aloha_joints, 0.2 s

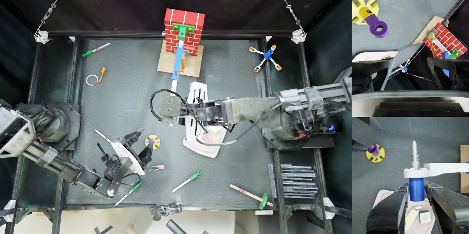R joints 8 -3 4 -19 62 19, -6 -27 269, 22 48 -85, 97 -12 19, 17. L joints -38 16 22 -120 -81 -82, -61 83 140, 77 -40 -50, 64 45 62, 53. Camera -165 -10 877, 23 -1 -97, -1 -100 1
[-0.668, 0.272, 0.390, -2.102, -1.410, -1.434, 0.86, 0.144, -0.059, 0.078, -0.340, 1.082, 0.327, 0.28]

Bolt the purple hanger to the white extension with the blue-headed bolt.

[-0.709, 0.286, 0.368, -2.180, -1.408, -1.437, 0.87, 0.144, -0.059, 0.078, -0.340, 1.081, 0.327, 0.00]
